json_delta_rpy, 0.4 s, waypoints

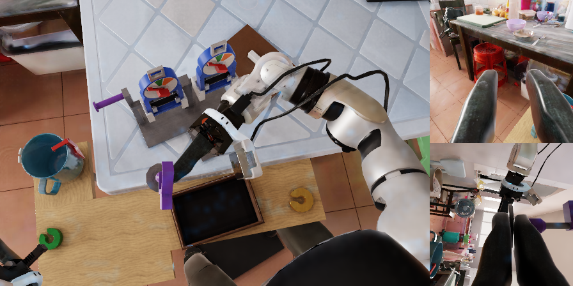R 234 52 213, -27 96 8, -20 -14 97, 3. L 295 308 250, 96 25 -10, 26 -97 0, 23. Camera 141 43 680, 21 -13 -97, -54 -84 0

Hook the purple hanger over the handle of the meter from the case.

{"right": {"position": {"x": -25.3, "y": 25.3, "z": -99.9}, "rotation": {"roll": -31.4, "pitch": -7.6, "yaw": 11.8}, "grip": 0.00}, "left": {"position": {"x": -0.2, "y": 0.2, "z": -0.1}, "grip": 0.29}}
